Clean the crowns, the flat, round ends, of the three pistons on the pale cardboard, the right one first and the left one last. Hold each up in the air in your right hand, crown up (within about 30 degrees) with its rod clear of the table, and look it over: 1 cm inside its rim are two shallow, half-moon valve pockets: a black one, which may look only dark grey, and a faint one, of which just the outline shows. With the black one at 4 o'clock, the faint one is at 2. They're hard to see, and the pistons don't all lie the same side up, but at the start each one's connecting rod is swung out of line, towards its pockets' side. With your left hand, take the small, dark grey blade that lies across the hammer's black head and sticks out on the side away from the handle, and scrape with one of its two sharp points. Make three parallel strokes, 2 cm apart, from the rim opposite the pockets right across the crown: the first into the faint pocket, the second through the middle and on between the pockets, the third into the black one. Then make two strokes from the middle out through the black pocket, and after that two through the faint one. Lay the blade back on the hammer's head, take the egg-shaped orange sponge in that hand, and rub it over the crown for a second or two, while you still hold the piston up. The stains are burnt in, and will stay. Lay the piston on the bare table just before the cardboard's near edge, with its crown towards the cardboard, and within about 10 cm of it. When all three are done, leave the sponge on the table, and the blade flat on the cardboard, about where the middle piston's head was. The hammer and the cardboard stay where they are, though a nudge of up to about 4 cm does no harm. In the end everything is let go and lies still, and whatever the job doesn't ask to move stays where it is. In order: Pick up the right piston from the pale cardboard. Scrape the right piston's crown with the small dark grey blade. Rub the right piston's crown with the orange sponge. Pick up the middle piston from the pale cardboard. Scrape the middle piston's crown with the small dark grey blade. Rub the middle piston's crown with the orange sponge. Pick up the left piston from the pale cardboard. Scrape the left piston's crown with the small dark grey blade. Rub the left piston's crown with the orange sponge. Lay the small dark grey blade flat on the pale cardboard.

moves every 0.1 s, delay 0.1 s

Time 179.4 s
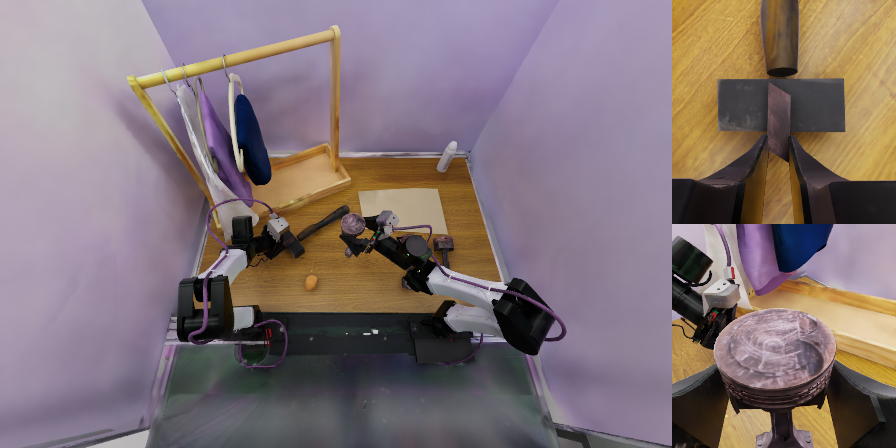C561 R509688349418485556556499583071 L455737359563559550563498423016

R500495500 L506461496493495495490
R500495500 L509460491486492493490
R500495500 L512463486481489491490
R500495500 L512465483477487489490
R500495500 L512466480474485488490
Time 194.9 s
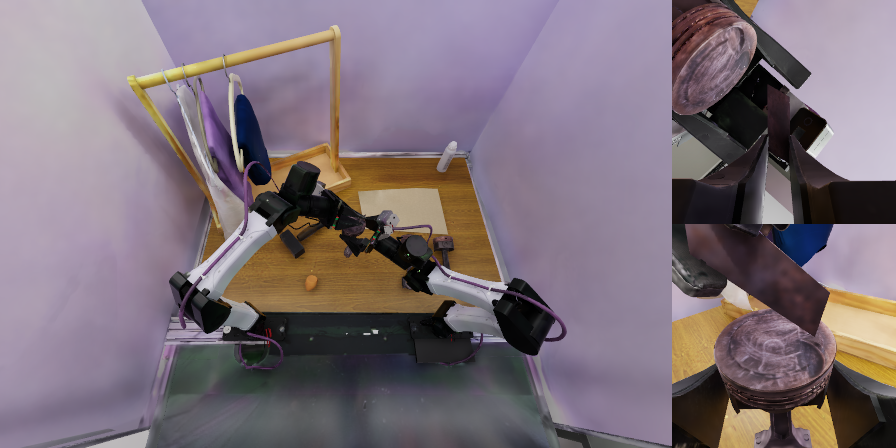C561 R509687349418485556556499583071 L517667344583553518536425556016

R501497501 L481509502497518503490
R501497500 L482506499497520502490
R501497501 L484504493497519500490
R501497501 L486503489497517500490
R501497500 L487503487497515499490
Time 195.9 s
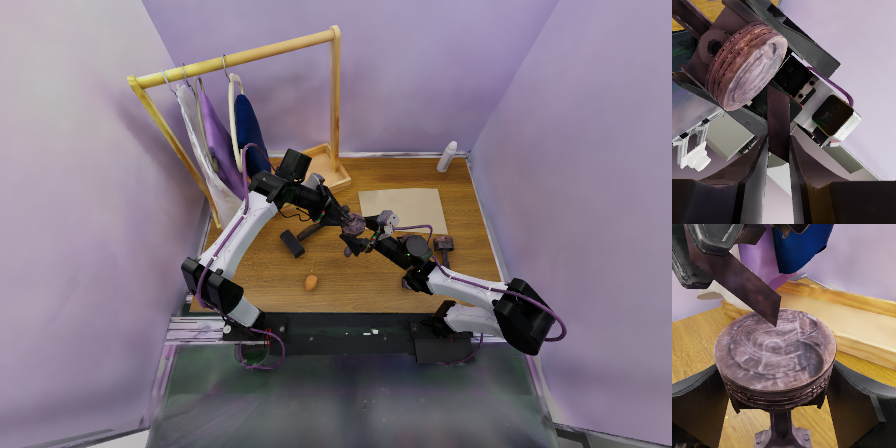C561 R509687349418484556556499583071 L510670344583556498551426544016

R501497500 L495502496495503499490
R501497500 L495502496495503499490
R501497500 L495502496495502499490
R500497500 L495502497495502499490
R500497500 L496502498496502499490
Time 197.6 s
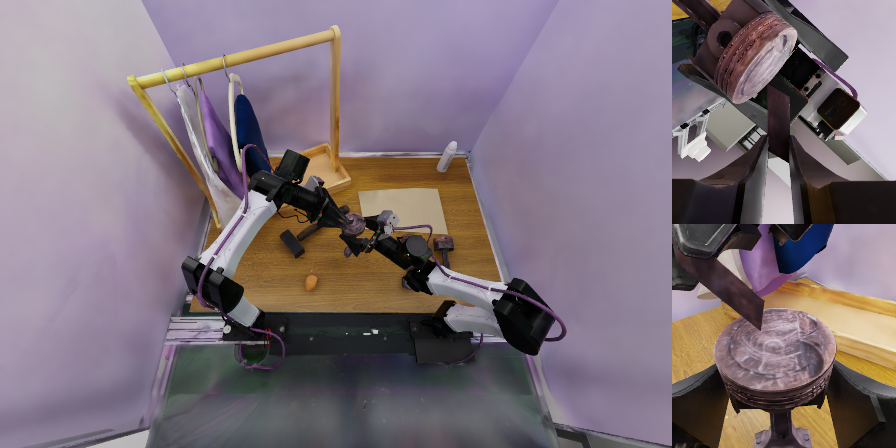C561 R509687349418484556556499583071 L508671342583555494551427546016

R500496500 L507515507504500502490
R501496500 L512510508504500502490
R500494499 L516506510504500502490
R500493499 L519505511503500502490
R500492499503499502490 L522504511503499503490
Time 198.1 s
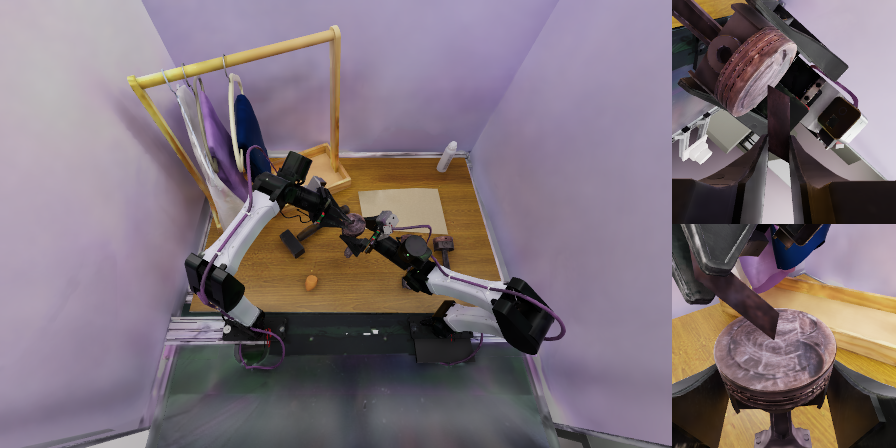C561 R509689349419486557557499582071 L510674344584555494551427545016

R500489499503499502490 L523502511504499503490
R499488498503499503490 L517496508504498503490
R499488499504499503490 L512490506503498503490
R500487499504499503490 L506483504503498502490
R500487499504499503490 L502477501503498502490
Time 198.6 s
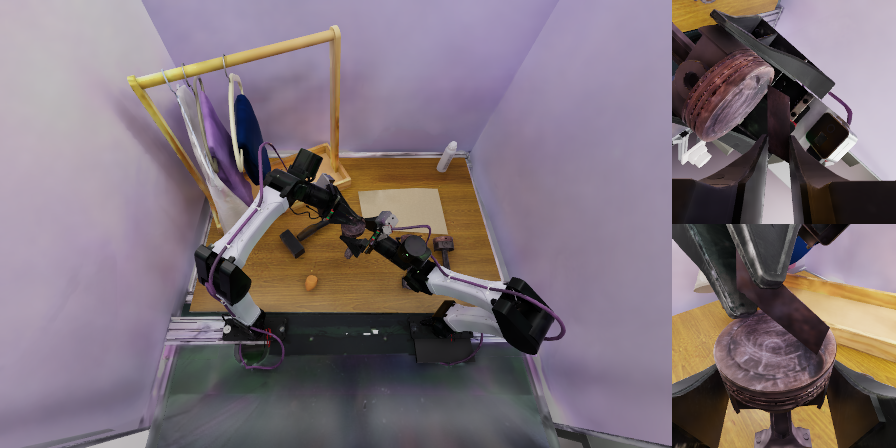C561 R509689349418487556557499582071 L516674347583555494552427544016

R501489500503500502490 L493482495502499502490
R501490501502501502490 L484490490501499503490
R501490502502501502490 L478499487500499503490
R501490502502501502490 L473499484
R501491502502501502490 L478506486
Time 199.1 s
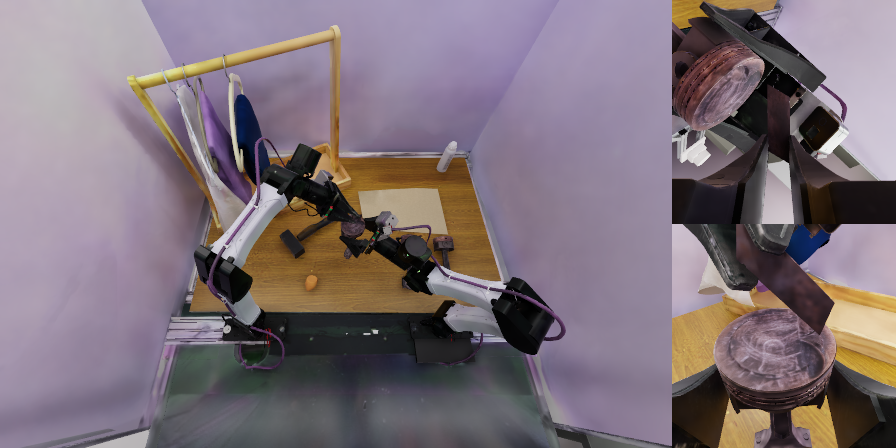C561 R509689349418486555556499583071 L514672347582557494553428545016

R501491502502501502490 L486510488504501500490
R501492502502501502490 L499507492504502499490
R501492502502501502490 L508503498504502499490
R501489502503501503490 L513501501
R501489502503501503490 L517501504
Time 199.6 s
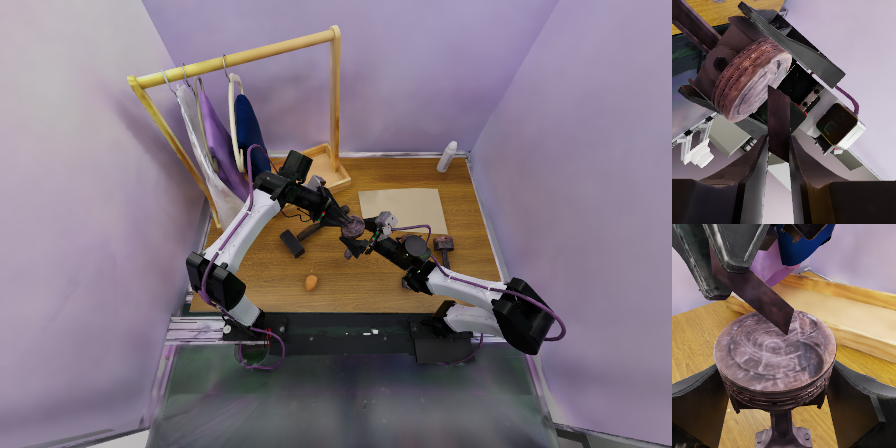C561 R509689348417487555555499583071 L510674345582556495552427545016

R501490501503501503490 L521501506
R500490500503500503490 L524501507
R500489499503500503490 L518495505
R499489499503499503490 L512490504502499502490
R499489498503499503490 L506483502502498503490
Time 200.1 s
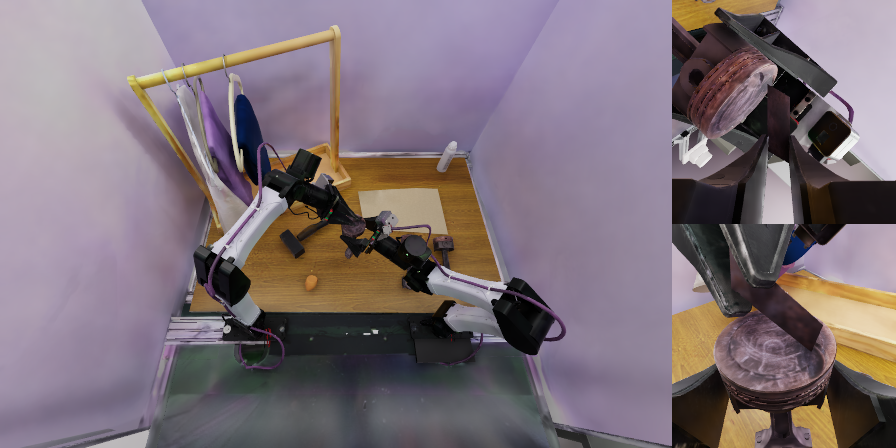C561 R509689350419487557557499582071 L515674347583555493552427544016

R499491498503499503490 L502478500502498503490
R500495498502499502490 L500483497501494503490
L499490494501491503490
R500503499 L498496492500484503490
R500503499 L497493490502478502490
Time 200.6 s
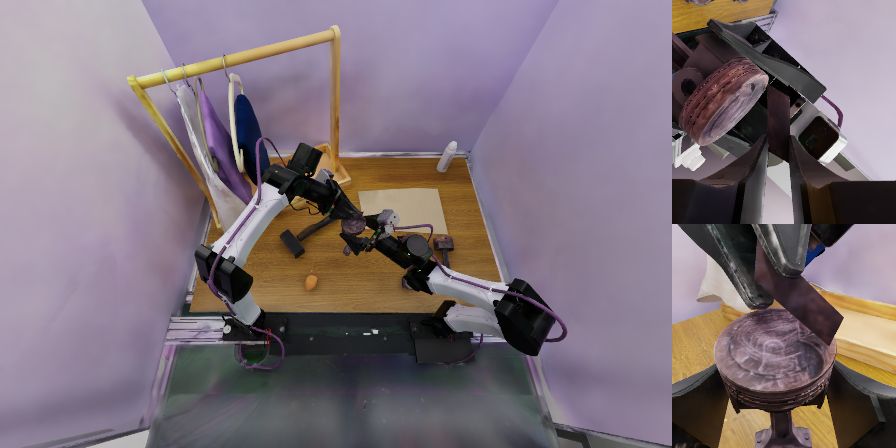C561 R509686349418484555556498583071 L516671349583556497551428547016

R500502500 L496491490503474501490
R501501501 L496491493503471501490
R501501501 L497491499504469500490
R501501501 L498491504504468500490
R501501501 L497492505504471500490
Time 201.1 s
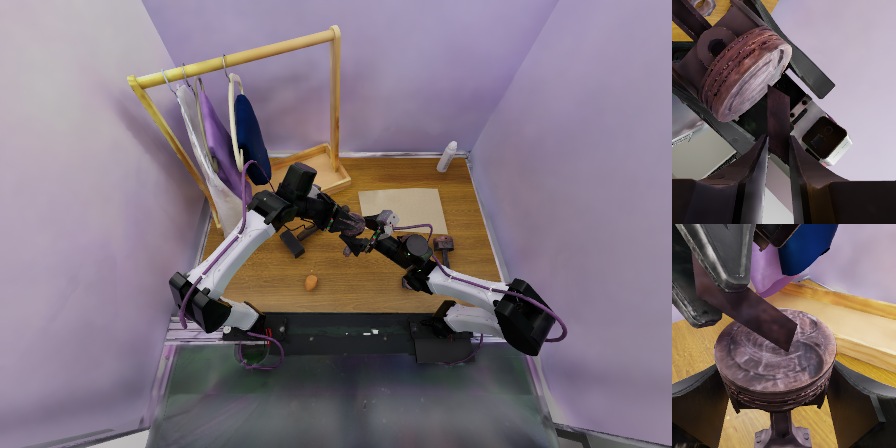C561 R508686349417484554555498583071 L514671342579558518539429559016

L496494506504474500490
L495495507504479499490
L494497506504485499490
L493498504503489499490
L494498504503492500490
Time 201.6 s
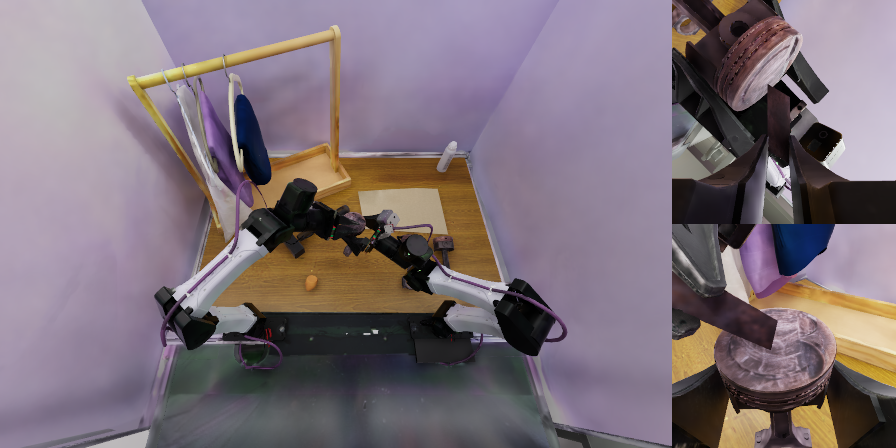C561 R509686349418484555556498583071 L513671341574558534526428565016

L496498504503494501490
L497497503503495501490
L497497502503496501490
L498497501503496501490
R500498499 L498496501503497501490
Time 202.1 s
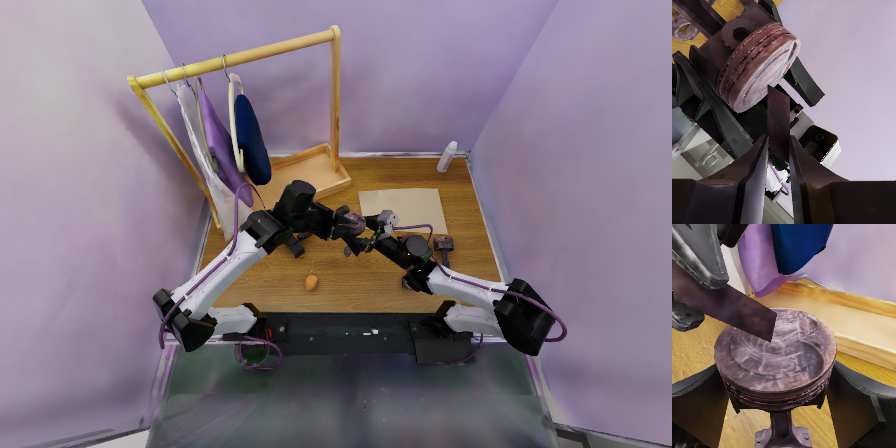C561 R509687349418484556557499582071 L513672342573558537524428565016

R500498499 L498496500503497500490
R500496499 L498495500
R500496500 L498495500
R500495500 L500496500
R500495500 L501498501
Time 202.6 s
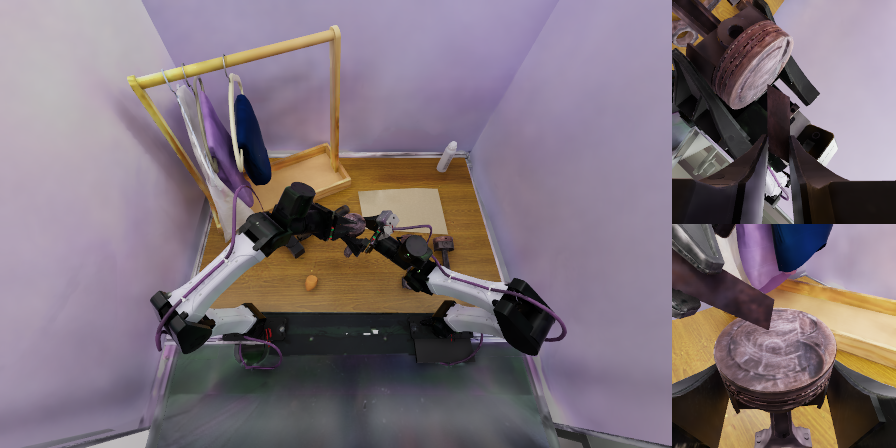C561 R509688349418485556556499583071 L512671342571557540522427564016

R500495500
R500495500
R501495500
R501495500
R500495500
R500495500
R500495500
R500495500 L502508501500501498490
R500495500 L502517500499501497490
R500495500 L501518505499501498490
R500495500 L499510509
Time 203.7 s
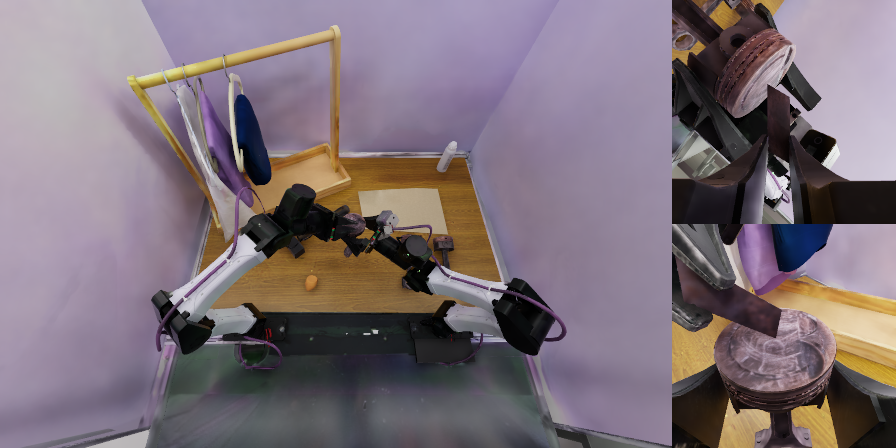C561 R509688349418486556557499582071 L512673343572556541521426564016

R500490500503500503490 L499504513
R500489500503500503490 L499504518
R500489499503499503490 L499503521
R500489499503499503490 L498503523
R499489499503499503490 L497497517
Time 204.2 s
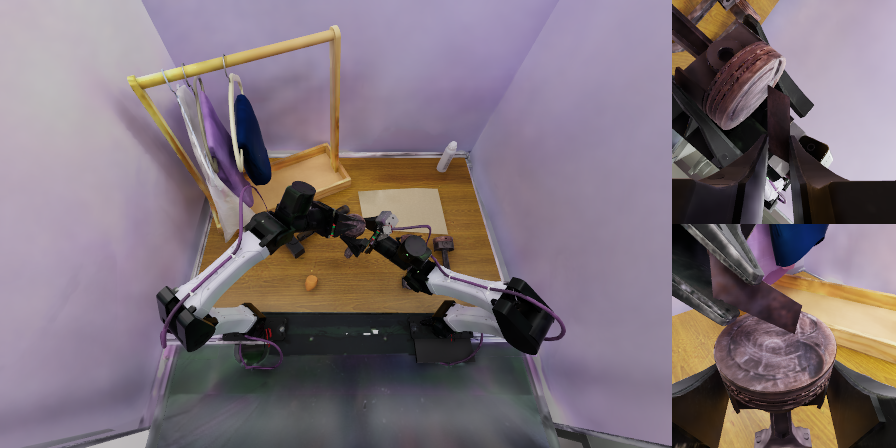C561 R509689349419487557557499582071 L513675347574555540520426564016

R499488499503499503490 L497492510
R500488499503499503490 L497485503
R500489500503500503490 L496479498
R501490500503500503490 L496485489
R501490501502501503490 L496495481
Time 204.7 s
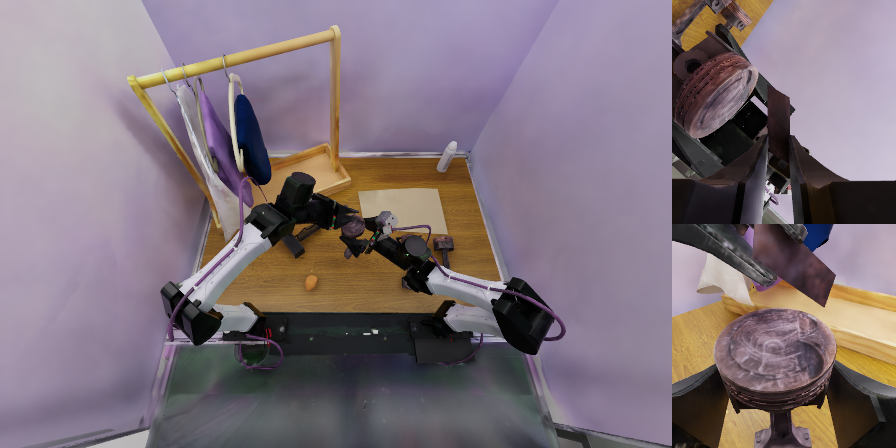C561 R509689349418486555556499583071 L513670350574554541519425564016

R501491501502501503490 L496505474498501502490
R501492501 L495506469
R501492501 L494515477
R501492501 L494524489498499502490
R501492501 L495523504498498502490
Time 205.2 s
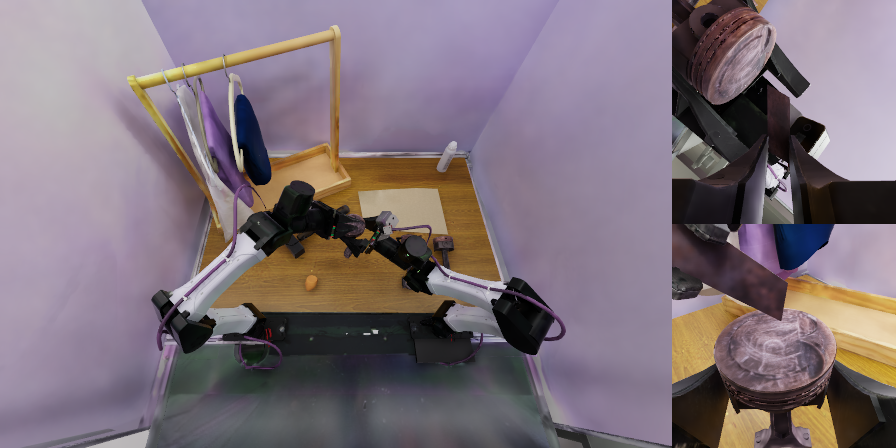C561 R509689349418485555556499583071 L513670342575554539521425563016

R501492501 L497515513
R501492500 L498505519
R500492500502500502490 L498505522
R500492500502500502490 L497504525
R500491499503499502490 L497504525
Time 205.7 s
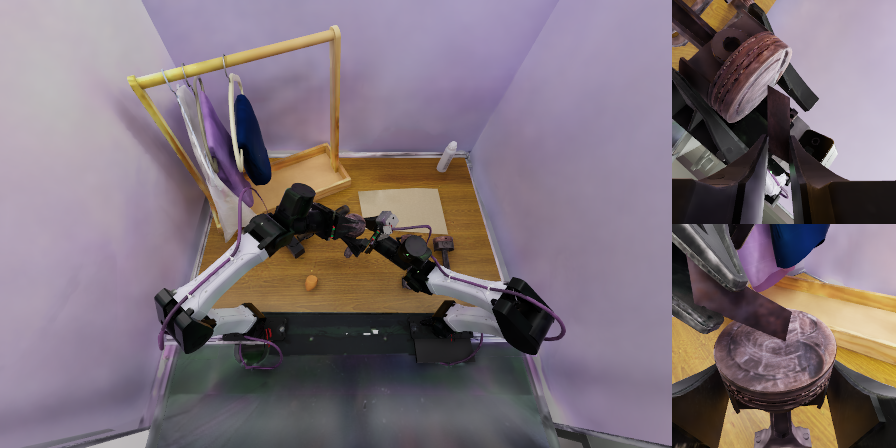C561 R509689349419486557557499582071 L513674344575554538520426564016

R499490499503499502490 L496498519
R499490498503499503490 L496492511
R499489498503499503490 L496485505
R499490499503499503490 L495480501
R499493500 L495485500
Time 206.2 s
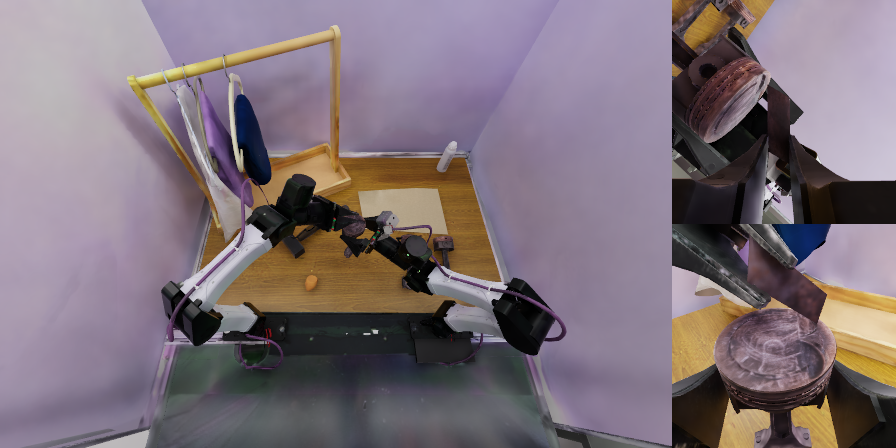C561 R509688349418485556557499582071 L514672349575554539520426564016

R500496500 L495494500
R500498501 L495503501498500503490
L495504501498500503490
L496503502499500503490
L496501502
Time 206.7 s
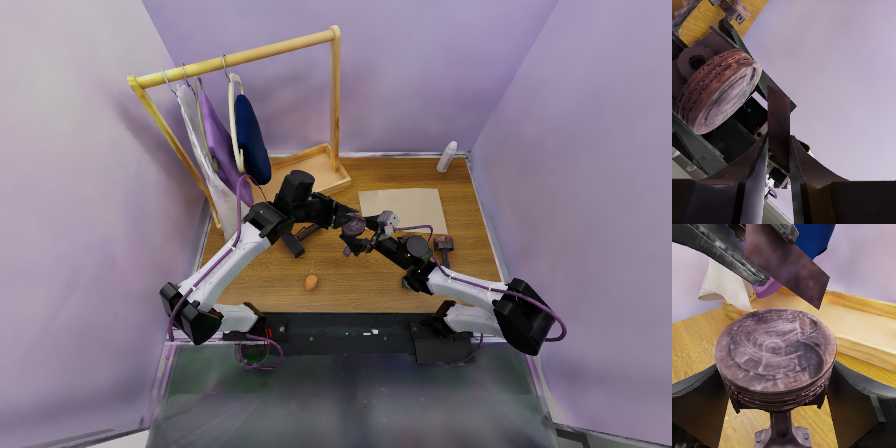C561 R509687349418484555556499583071 L513669349574554539520426564016

L497499502
L498499501
hold
hold
hold
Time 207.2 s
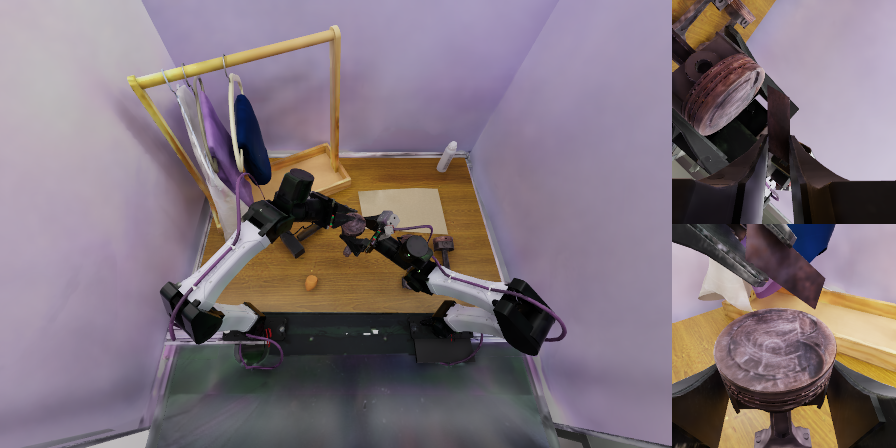C561 R509687349418484555556499583071 L512670349573556539522427564016

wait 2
R501497500
R501496500
R501496500
R501496500 L498497495
R501497500 L495496490
R501496500 L489494477
R501496500 L483491464
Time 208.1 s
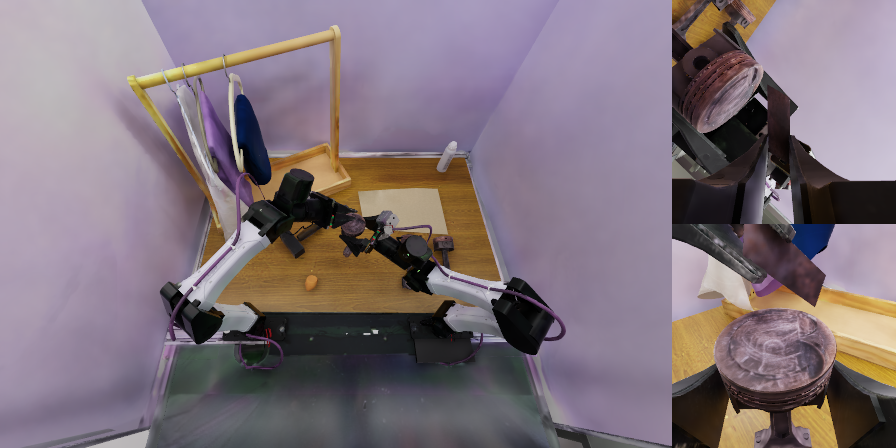C561 R509687349418484555556499583071 L512669349573556539522427564016

R501496500 L482492461
R501496500 L478499458499500501490
R501496500 L477507459498501504490
R501496500 L480515467497501505490
R501496500 L475520477501504508490
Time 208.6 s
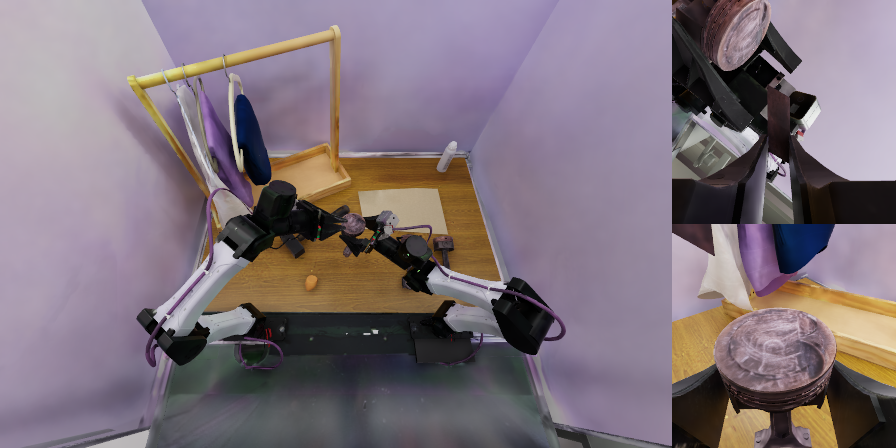C561 R509687349418484555556499583071 L504662337575551541520423560016

R500497499 L471524487505507511490
R500496499 L466532499510511514490
R500496499 L463535507513514516490
R501497500 L464537508515518516490
R501497500 L466536506516522516490
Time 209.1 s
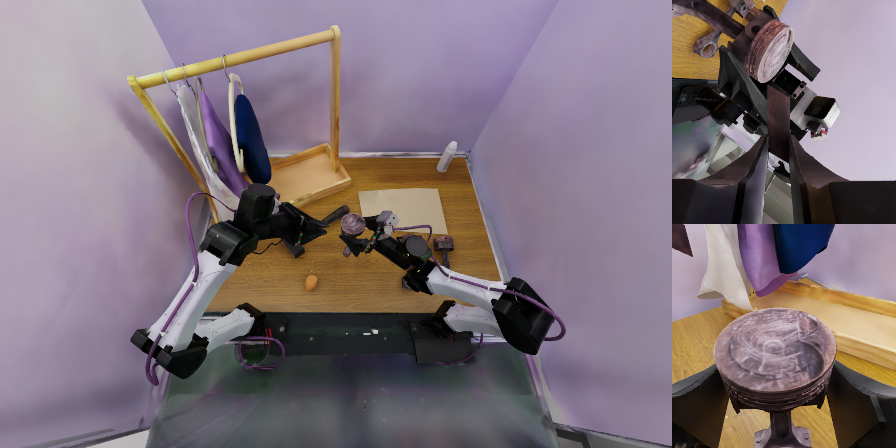C561 R509687349418484555556499583071 L492666338570555545531419550016

R501497500 L468536506516524516490
R500497499 L468537506516525516490
R500497499 L469536505516525516490
R500496500 L469533504517525515490
R501496500 L473533503518525514490
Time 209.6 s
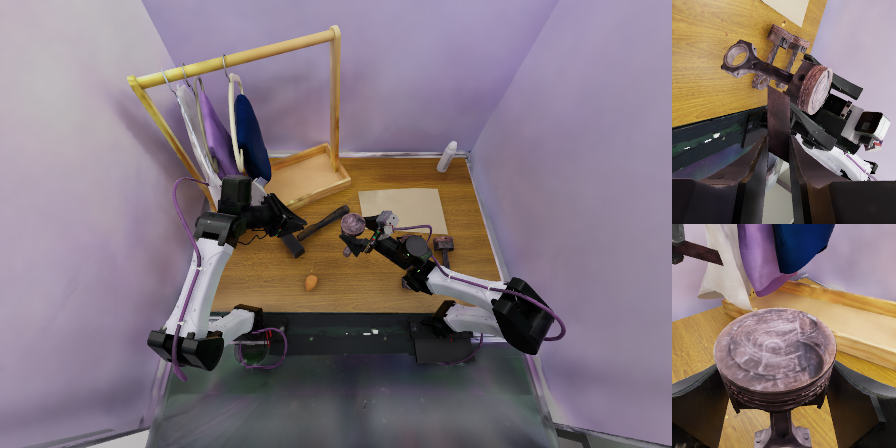C561 R509687349418484555556499583071 L476676346567560545555420525016

R501496500 L476534502518524514490
R500496500 L483537500518524514490
R500496499 L487542498517523513490
R500497499 L489544498517522513490
R501497500 L490544502519521513490
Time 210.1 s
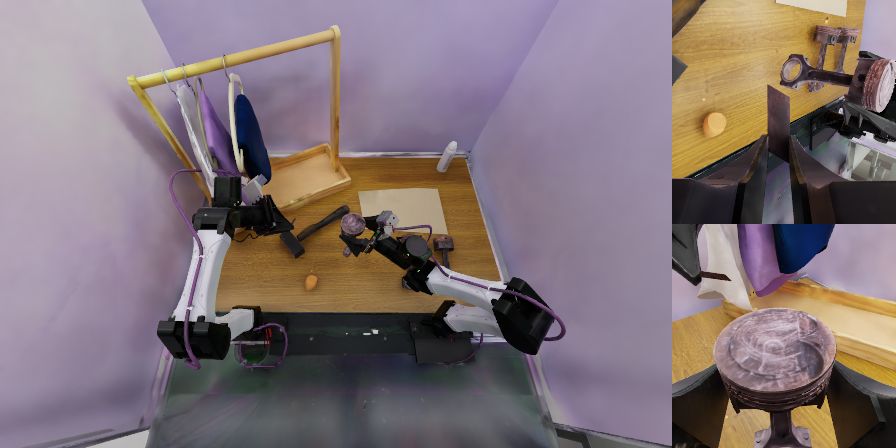C561 R509687349418484555556499583071 L467687349565563543571430494016

R501497500 L490541505521521512490
R501496500 L490540506522521512490
R500497499 L489538507522520513490
R500497499 L489538507523520513490
R500496500 L489538507523519513490
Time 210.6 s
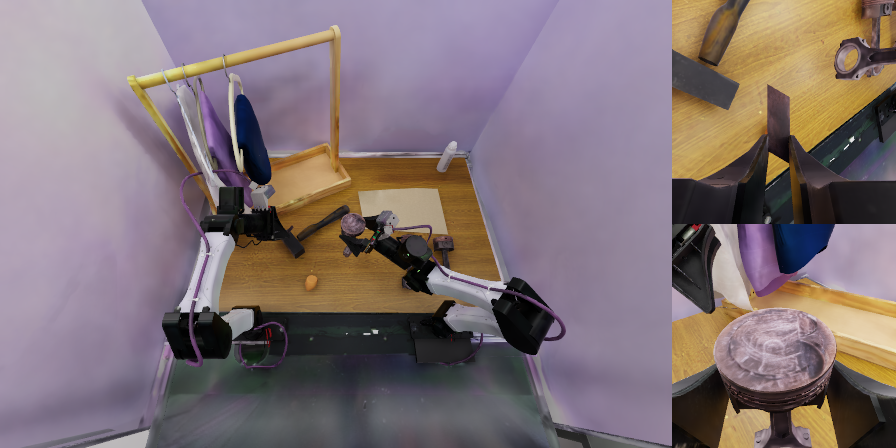C561 R509687349418484555556499583071 L462702351564565542577447465016

R501496500 L488539507523519513490
R501497500 L488538507523519513490
R500496500 L488536508524519513490
R500497499 L488536508524519513490
R500496499 L488537508523518513490
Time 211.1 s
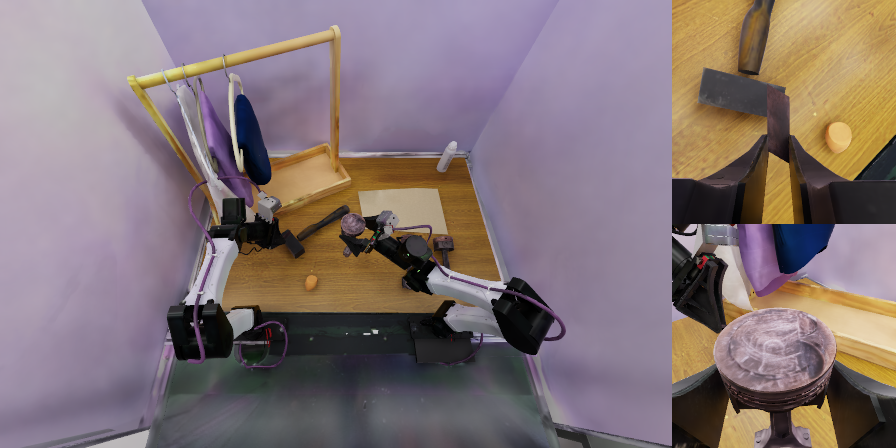C561 R509687349418484555556499583071 L456716354562565544574471439016

R501497500 L491539508521517512490
R501497500 L494539507518515510490
R501496500 L498531505513511507490
R500496499 L501527504509508504490
R500496499 L503522504506505502490
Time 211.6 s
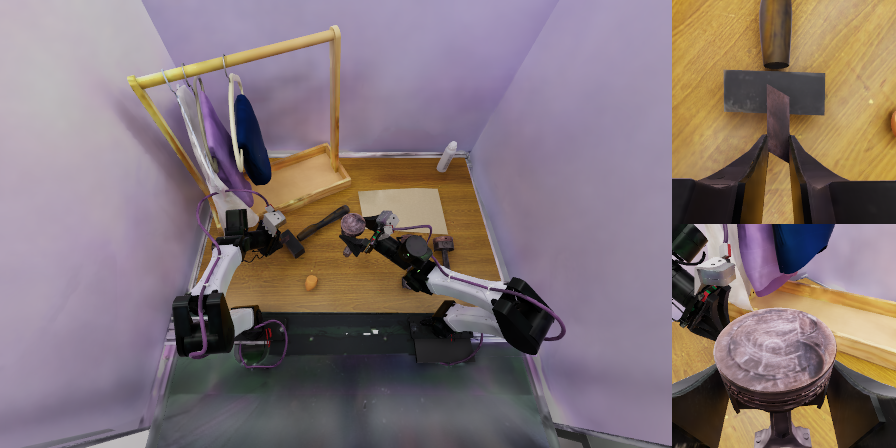C561 R509687349418484555556499583071 L453729356561564547565494424016

R500496500 L504523501504504501490
R501497500 L504523498501503500490
R501496500 L506520496
R500497500 L507518497
R500497499 L508517496
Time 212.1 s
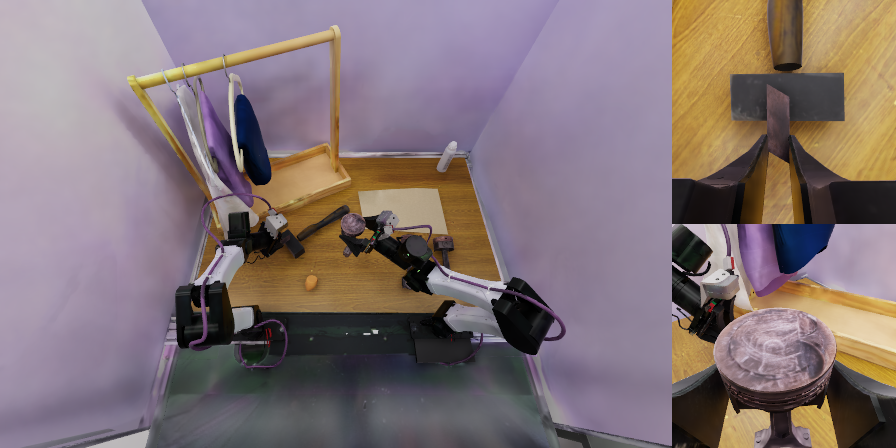C561 R509687349418484555556499583071 L452734359561562549563500422016

R500496500 L507517495
R500496500 L509515494
R501496500 L510514494498501499490
R500496500 L510512493497501499490
R500496500 L509512492496501498490
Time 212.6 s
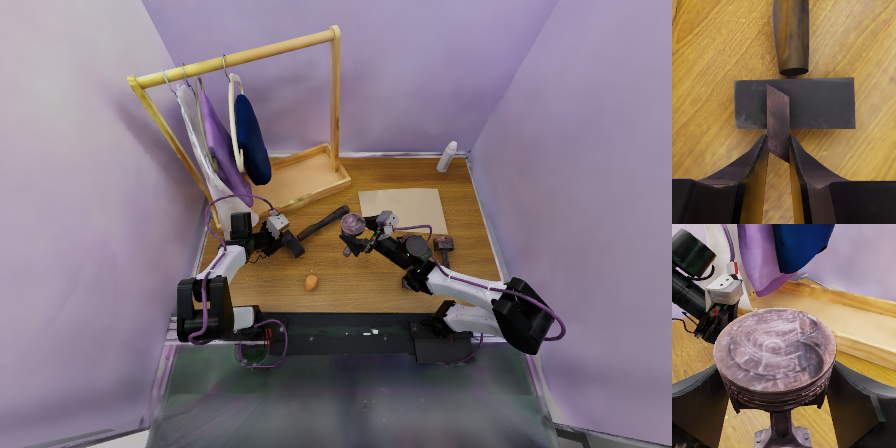C561 R509687349418484555556499583071 L453736361561561551563503422016

R500496500 L508511491496501498490
R500496500 L507511490496500498490
R500496500 L507509490496500498490
R500497500 L507509489496501498490
R500496500 L507510488495501498490
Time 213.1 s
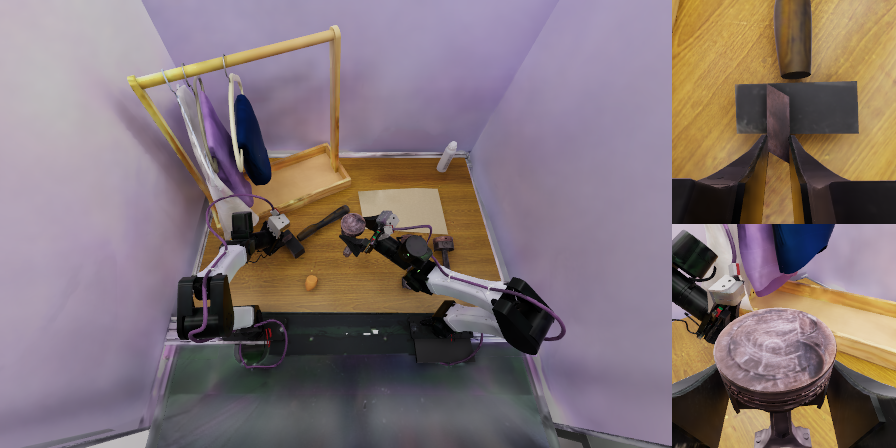C561 R509687349418484555556499583071 L453736362561561551563503422016

R500497500 L506509489496501499490
R500496500 L504506493497500499490
R500496500 L502503496
R501496500 L501500500
R500496500
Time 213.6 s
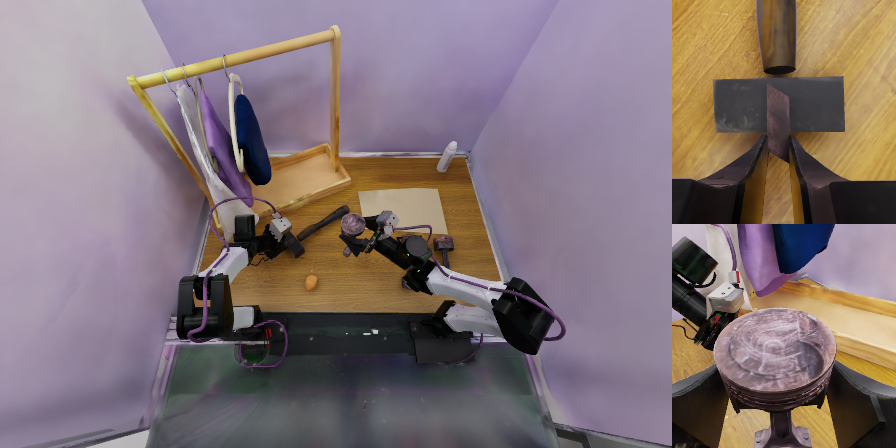C561 R509687349418484555556499583071 L455739359562562548562499422016

R500496500
R500496499
R500496500
R501497500
R503497500 L499500500500500500524
R505496500 L499500500500500500524
R510496499 L498498499500500500523
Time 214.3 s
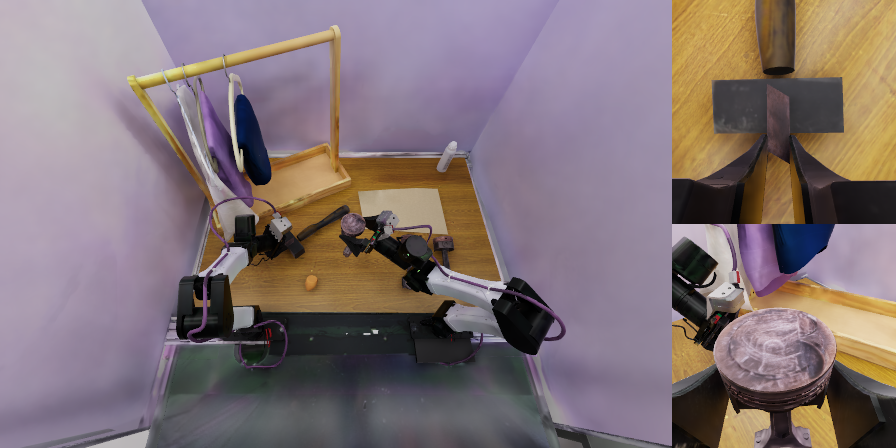C561 R509687349418484555556499583071 L455739359562562548562499422027

R513497499 L497497498
R513499498 L494491496
R509502497 L492484494
R503506496498497499490 L495476489499499501500
R499508495497497498490 L497467488499497502500
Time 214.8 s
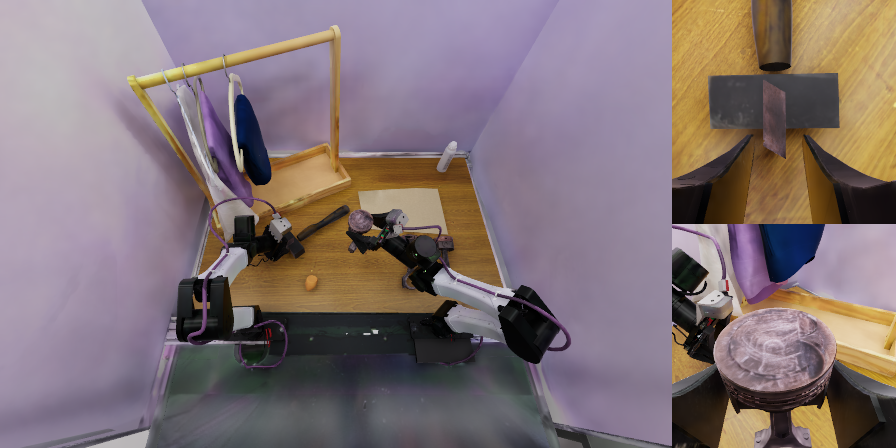C561 R514684350420480557559497581071 L455738357562563547562498422040

R497509495497497498490 L507467483496493504530
R497509496497498498490 L514473478492488506530
R498509496497498498490 L522485469486483508521
R498509497497498498490 L522494465483478509500
R498509497497498498490 L510498476485479508500
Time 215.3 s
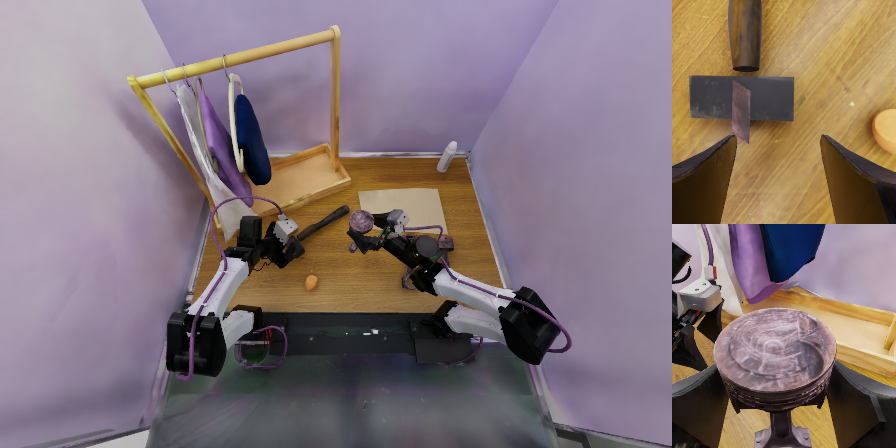C561 R515684350420480556558497581071 L461729349555568548566499425069

R498507498497498499490 L507498478486475509500
R498504498 L508496479487473509500
R499502499 L507493484491478508500
L511492481491477508500
L509493481490474509500
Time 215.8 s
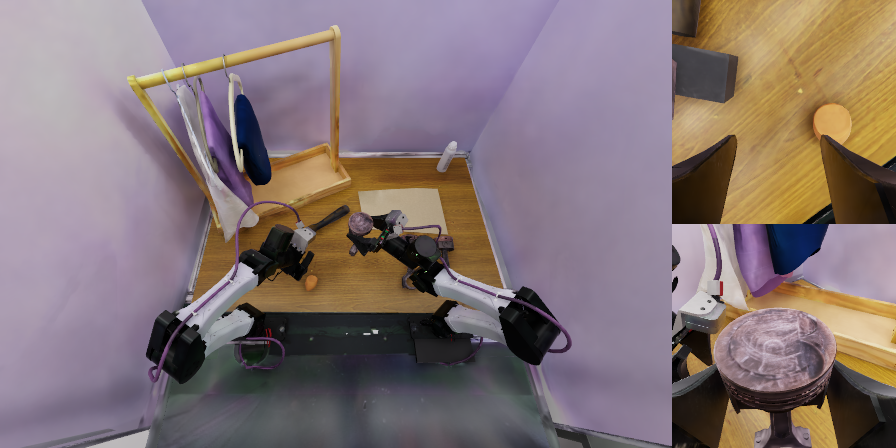C561 R514686349418483555556499583071 L470731337540581543578495438069

L507493484492478508500
L509495483492479508500
L504496486493479508500
L505496487493480508500
L506495489495484506500
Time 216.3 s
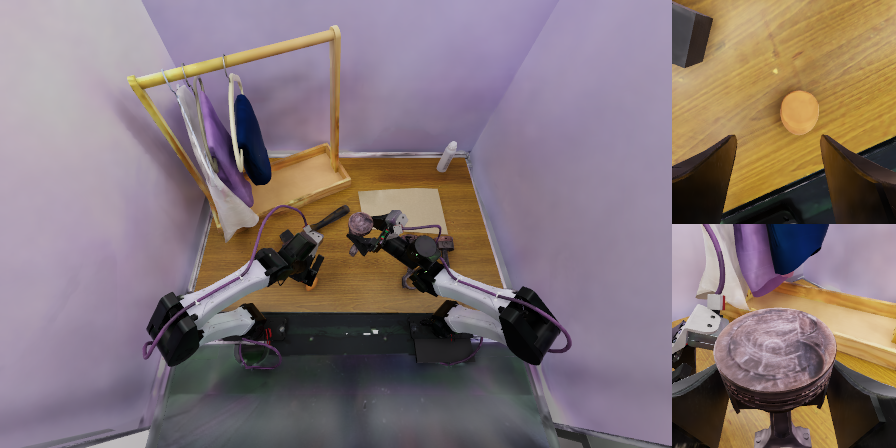C561 R514686349418483555556499583071 L475731329524589539589496454069

L502496493497485505500
L501497495498488505500
L501497497498490505500
L501497498499491504500
L501496499499492504500
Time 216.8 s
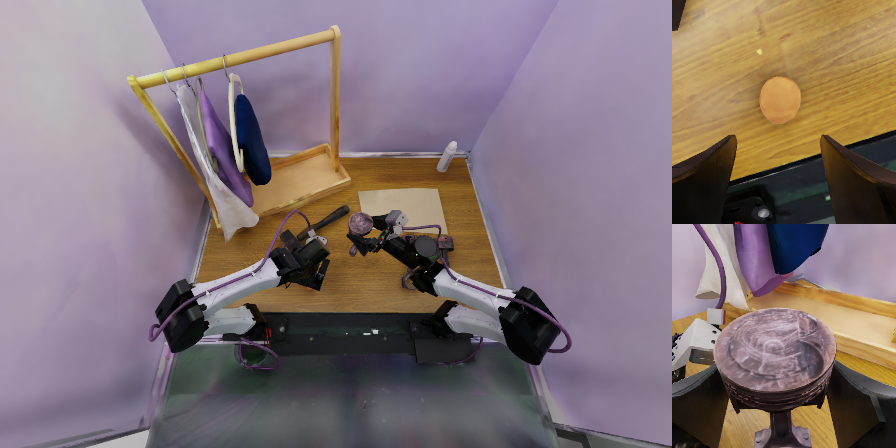C561 R514687349418483555556499583071 L478733324515592535594498465069

L501497500500493503500
L500499501501495503500
L499498503502496503500
L498496504502497502500
L498496504502497503500
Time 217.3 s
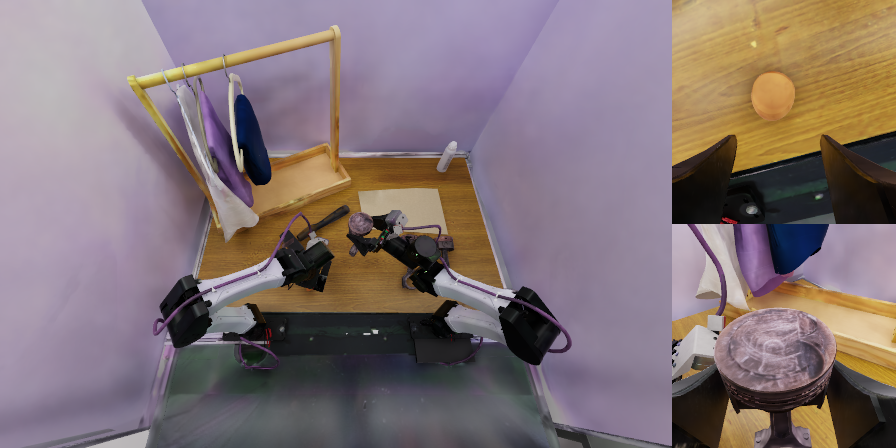C561 R514687349418483555556499583071 L479734323513593534595498470069

L497496505502498503500
L497496505502498503500
L497495505502498502500
L498495504502499502500
L499495504
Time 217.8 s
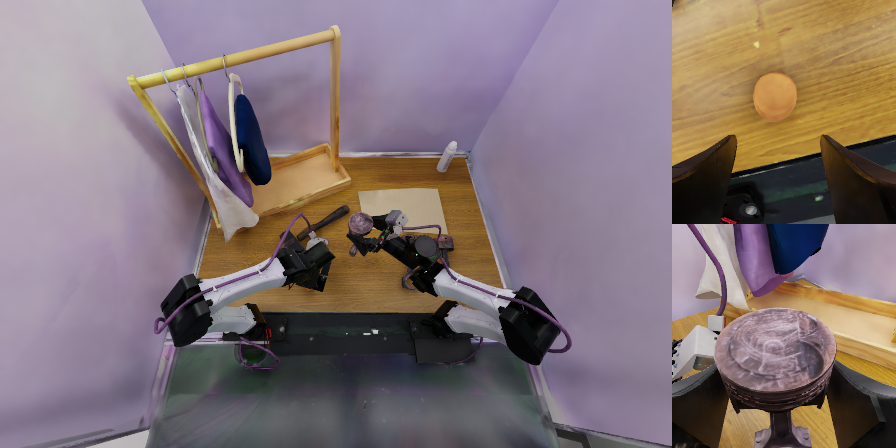C561 R514687349418483555556499583071 L479734323511593534596499471069

L499497502
hold
hold
hold
hold
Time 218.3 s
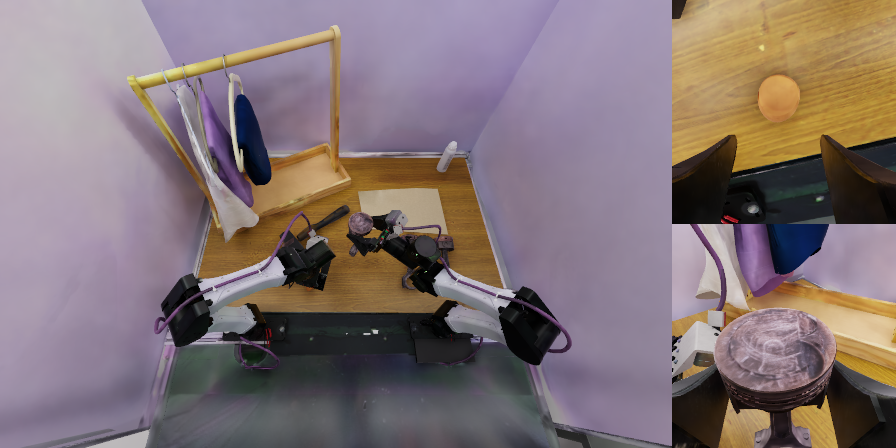C561 R514687349418483555556499583071 L478733324510593536596501472069

hold
L501505501
L501509503
L502519507
L504528510
L503534511
L502534511
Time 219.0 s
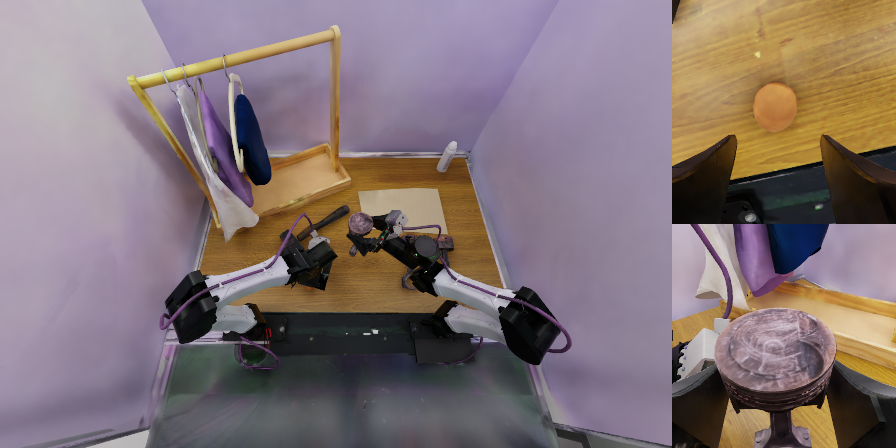C561 R514687349418483555556499583071 L479737325509593535596502472069

L503526511
L505519509501501497500
L504512506501501497500
L501509503
L499507501
